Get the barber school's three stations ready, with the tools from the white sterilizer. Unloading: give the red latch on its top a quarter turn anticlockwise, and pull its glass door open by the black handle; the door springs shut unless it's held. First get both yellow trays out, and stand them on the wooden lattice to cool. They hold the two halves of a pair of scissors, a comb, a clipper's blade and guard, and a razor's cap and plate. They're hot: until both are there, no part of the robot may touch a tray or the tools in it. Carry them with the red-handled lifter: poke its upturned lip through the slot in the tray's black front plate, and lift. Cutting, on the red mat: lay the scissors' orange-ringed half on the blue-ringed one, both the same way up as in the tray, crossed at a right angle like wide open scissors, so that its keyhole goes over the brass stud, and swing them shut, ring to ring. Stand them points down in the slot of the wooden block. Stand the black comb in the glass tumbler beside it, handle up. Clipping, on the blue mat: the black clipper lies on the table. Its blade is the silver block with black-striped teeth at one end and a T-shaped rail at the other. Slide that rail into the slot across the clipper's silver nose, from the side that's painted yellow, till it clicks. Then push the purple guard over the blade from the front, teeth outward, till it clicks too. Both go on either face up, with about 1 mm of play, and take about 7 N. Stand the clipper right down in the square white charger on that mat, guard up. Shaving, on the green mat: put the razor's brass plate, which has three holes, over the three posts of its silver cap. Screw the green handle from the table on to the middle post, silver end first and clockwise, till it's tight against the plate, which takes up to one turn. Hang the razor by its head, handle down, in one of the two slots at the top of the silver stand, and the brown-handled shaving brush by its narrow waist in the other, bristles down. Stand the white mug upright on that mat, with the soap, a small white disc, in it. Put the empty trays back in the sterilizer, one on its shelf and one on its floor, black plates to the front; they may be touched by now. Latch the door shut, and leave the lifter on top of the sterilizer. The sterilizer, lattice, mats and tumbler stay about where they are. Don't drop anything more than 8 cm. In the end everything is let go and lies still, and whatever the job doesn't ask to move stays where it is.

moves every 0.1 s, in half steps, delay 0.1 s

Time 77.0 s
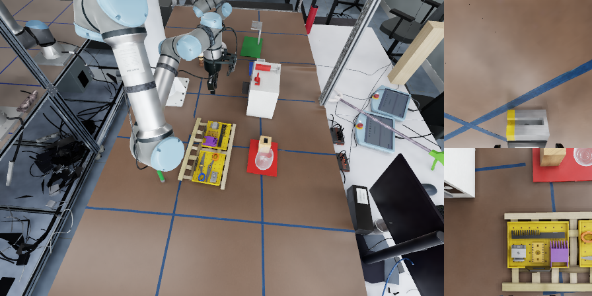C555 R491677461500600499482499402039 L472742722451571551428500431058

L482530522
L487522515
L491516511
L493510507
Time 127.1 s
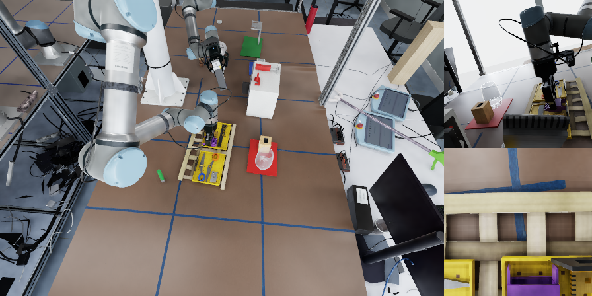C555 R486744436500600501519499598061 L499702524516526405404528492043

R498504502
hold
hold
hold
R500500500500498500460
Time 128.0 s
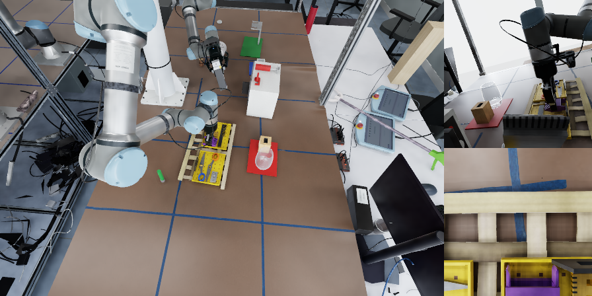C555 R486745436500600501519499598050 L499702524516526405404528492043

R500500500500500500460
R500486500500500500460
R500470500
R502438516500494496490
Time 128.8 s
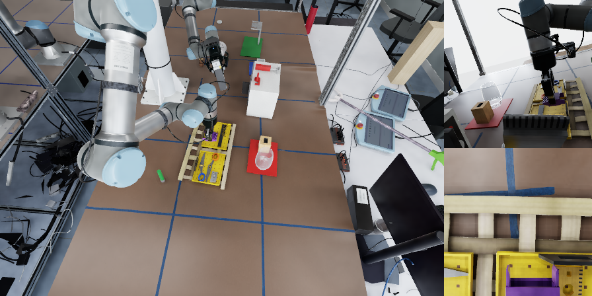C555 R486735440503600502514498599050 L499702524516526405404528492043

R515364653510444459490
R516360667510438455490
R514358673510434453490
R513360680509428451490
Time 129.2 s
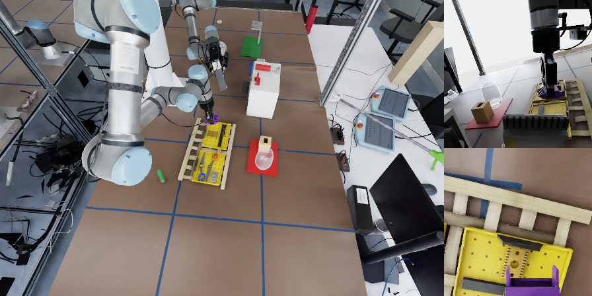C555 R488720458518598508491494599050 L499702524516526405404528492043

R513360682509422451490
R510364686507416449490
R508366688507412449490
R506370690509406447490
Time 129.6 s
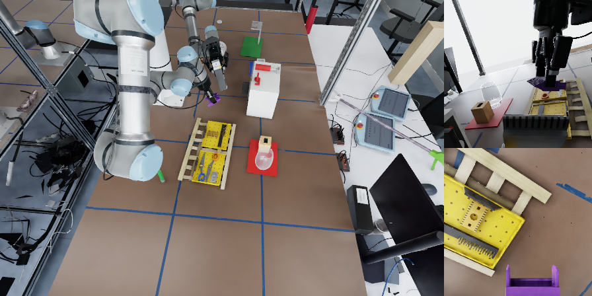C555 R490702482535591522455496589050 L499702524516526405404528492043

R504372692511400449490
R500376695515394448490
R497380697519388450490
R492394692528386451490
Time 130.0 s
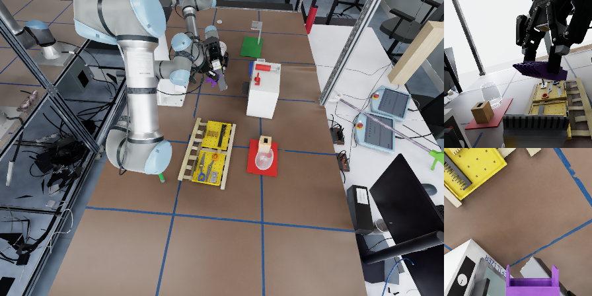C555 R490687505540582542422506562050 L499702524516526405404528492043

R490404686533386451490
R486422668542392454490
R482438652546398455490
R482454626547412461490
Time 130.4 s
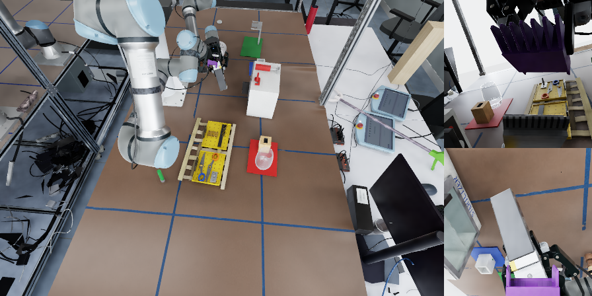C555 R489677525530569566405515527050 L499702524516526405404528492043

R482468604543424468490
R489486571536442475490
R496502547528456481490
R502514522519472488490
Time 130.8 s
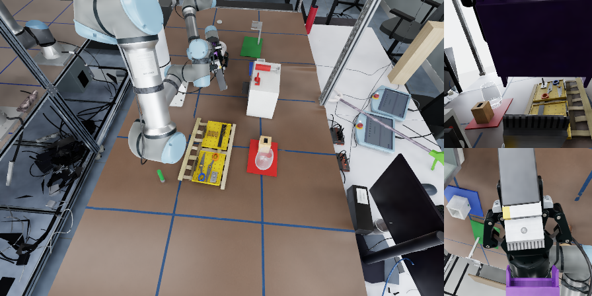C555 R487673539513552584403526499050 L499702524516526405404528492043

R505520508511484493490
R506518499506490495490
R506514495
R506510495
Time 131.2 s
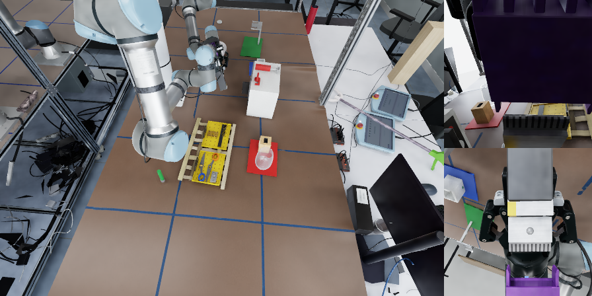C555 R488675541507546588405530492050 L499702524516526405404528492043

R504506498
R504502498
hold
hold
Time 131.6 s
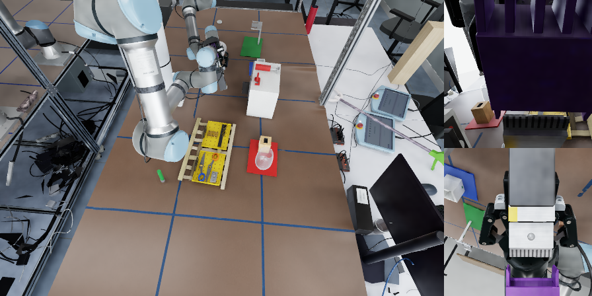C555 R488676541506546589405530491050 L499702524516526405404528492043

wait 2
R502504500
R504508498500500502490
R506514495
R507518493
R507520491
R507522491
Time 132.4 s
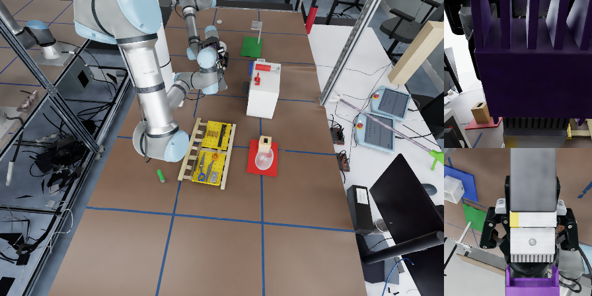C555 R489677540506546589405530491050 L499702524516526405404528492043

R509524489
R509526487
R509526485
R509526485
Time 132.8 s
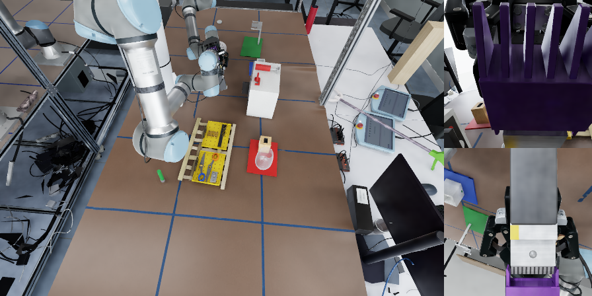C555 R490680539506546589405530491050 L499702524516526405404528492043

R509524485
R507522487
R505518489
R505516491
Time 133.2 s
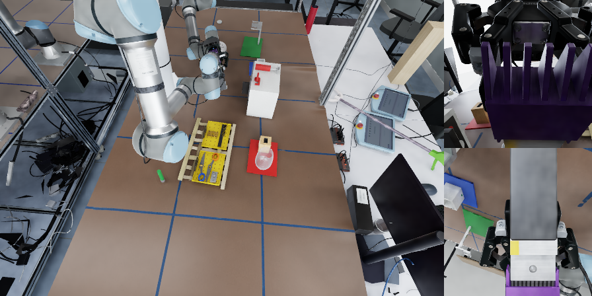C555 R491683537506546589405530491050 L499702524516526405404528492043

R503512494
R502508496
R502504496
R500502498
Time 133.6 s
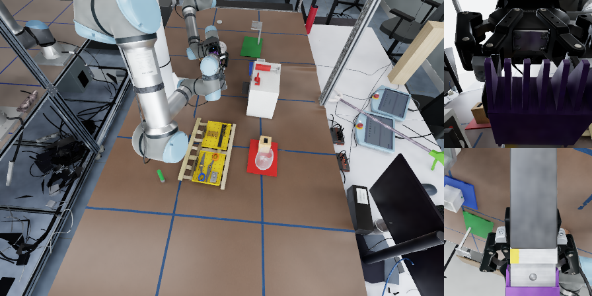C555 R491684537506546589405530491050 L499702524516526405404528492043

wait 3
R502504498
R504508496
R505514491
R507518489
R507520489
R507522489
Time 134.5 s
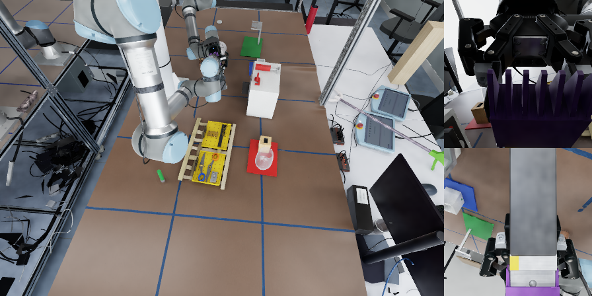C555 R492685536506546589405530491050 L499702524516526405404528492043

R507520489
R505518491
R505514491
R503512494
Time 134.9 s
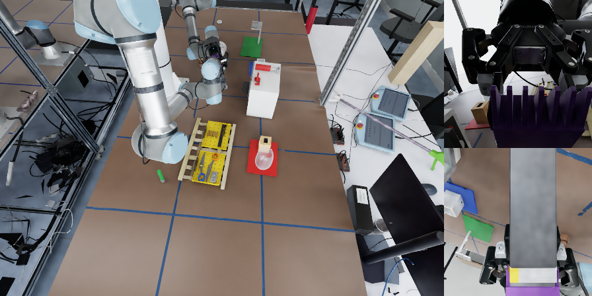C555 R493688534506546589405529491050 L499702524516526405404528492043

R504508496
R502506496
R502504498
R502504498
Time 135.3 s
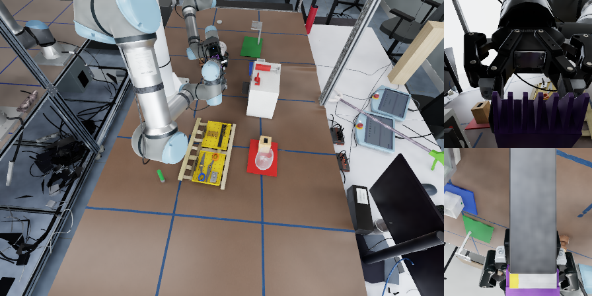C555 R493688534506546589405530491050 L499702524516526405404528492043

R502504498
R502504498
R502504498
R502504498
R502504498
R502504498
R502504498
R502504498
R502504498
R502504498498502502514
R502504498498502502514
R502504498498502502514
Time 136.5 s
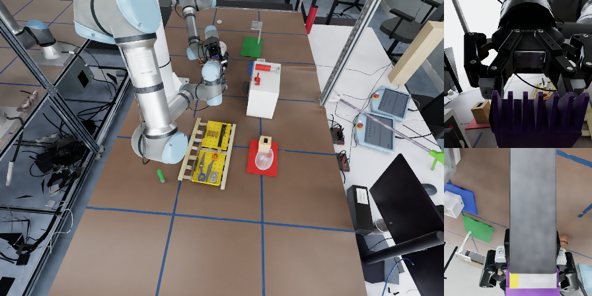C555 R493688534506546589405530491050 L499702524516527405404528492043

R502504498498502500514
R501498486498500500514
R500486476
R498476458
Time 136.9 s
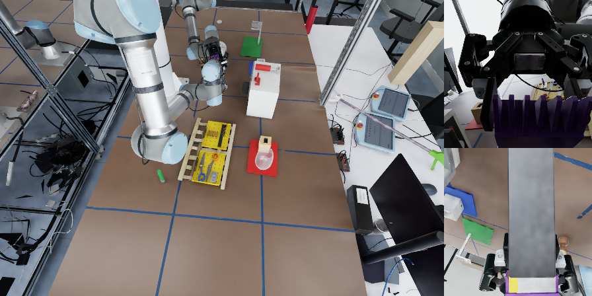C555 R493689533506546588405529491064 L499702524516526405404528492043

R497468442
R494466440
R495468444
R496474456 L511502511502496504490
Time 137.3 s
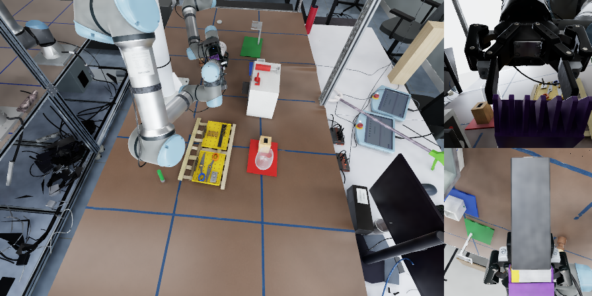C555 R493686527506547588405529491064 L499702524516526405404528492043

R497480466 L522502520505490506490
R498484476 L551502551512476517490
R498488480 L580500581516462525490
R499492488 L611500612522446536490
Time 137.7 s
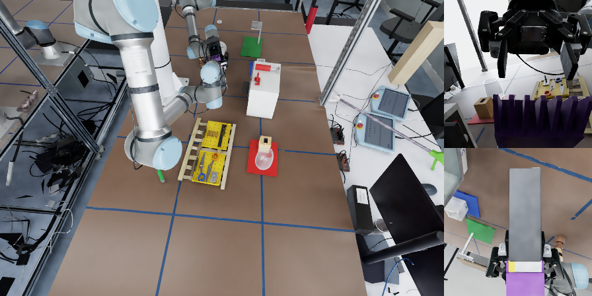C555 R492684523506547588405529491064 L501702526519529406404525488043

R499494492 L632500638526436542490
R500496496 L647500655526426546490
R500496498 L654500664524420546490
L659500670522416544490
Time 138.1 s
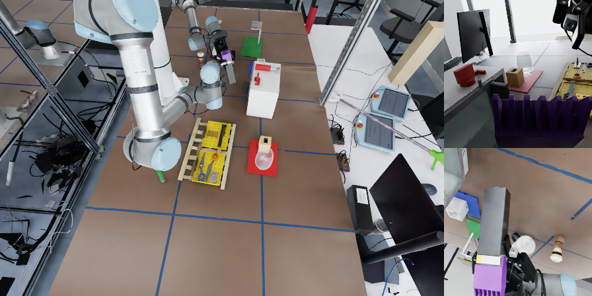C555 R492683522506547588405529491064 L515703541535543417406512467043

L659498672520412540490
L659498674518410537490
L659498674515408535490
L659496674513406529490
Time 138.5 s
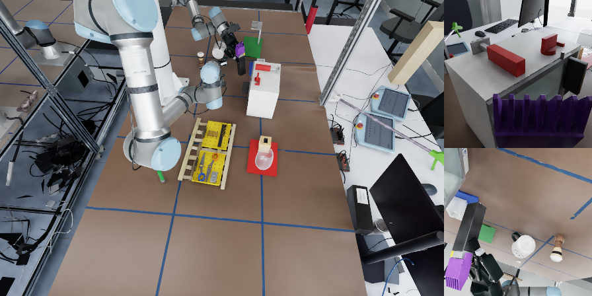C555 R492682522506547588405529491064 L534703561552558437423501437043

L659496674510404525490
L655496672508404519490
L653496668507406515490
L635498650505414512490
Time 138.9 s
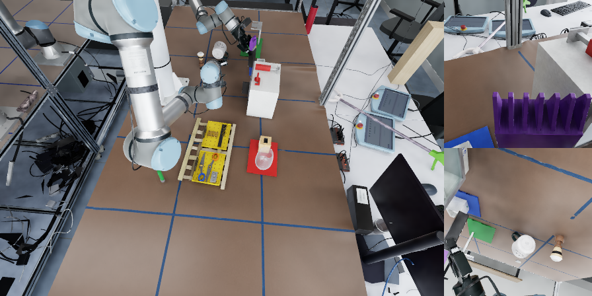C555 R492682522506547588405529491064 L553703581564567464453497412043

L619500631505424508490
L590512598502444504490
L565528572502458502490
L540532544502474502490
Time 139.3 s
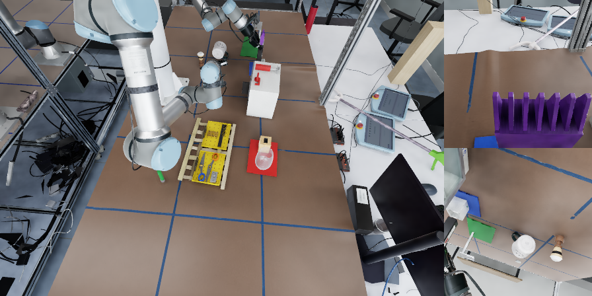C555 R492682522506547588405529491064 L567704597570571487483498401043

L525532526502486500490
L513526515500492500490
L509520507
L504512504
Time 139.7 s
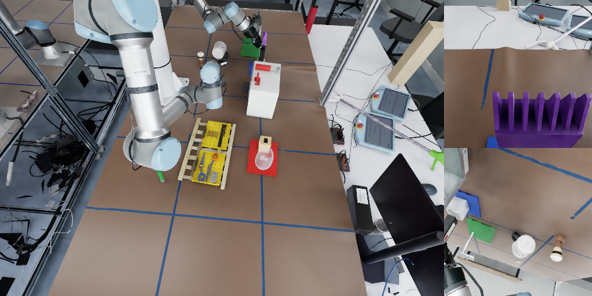C555 R492682522506547588405529491064 L571708602570571493491499400043

L502508500
L502504500
hold
hold
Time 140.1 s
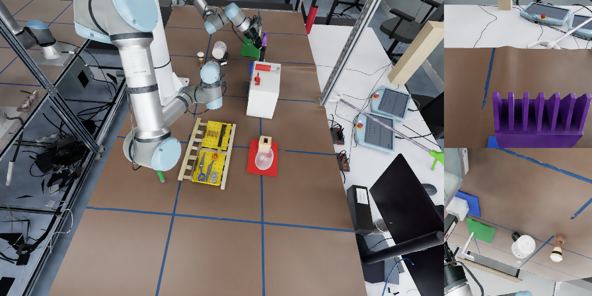C555 R492683522506547588405529491064 L572709602570571493492498400043

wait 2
L502504498
L502508498
L502512496
L500516498
L500514498
L500514498
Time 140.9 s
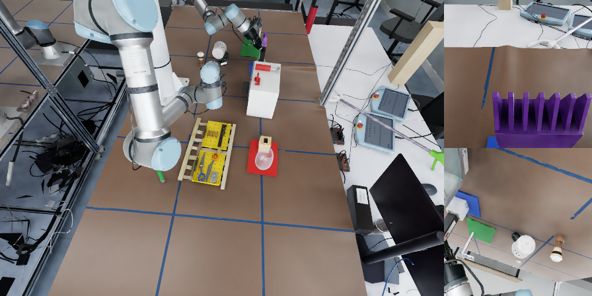C555 R492683522506547588405529491064 L572710602570571493492498400043

L500512498
L500510498
L500508498
L500504498
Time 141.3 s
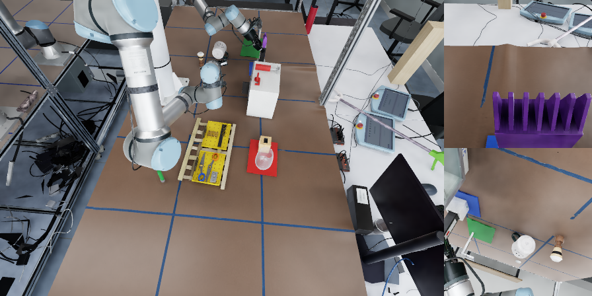C555 R492683522506547588405529491064 L572712602570571493492498400043

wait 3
L500512500
L500524500
L500536500
L500544500
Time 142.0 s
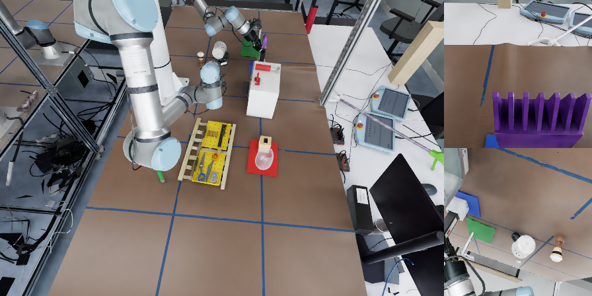C555 R492683522506547588405529491064 L572713602570571493492498400043

L500542500
L500540500
L500532500
L498526500
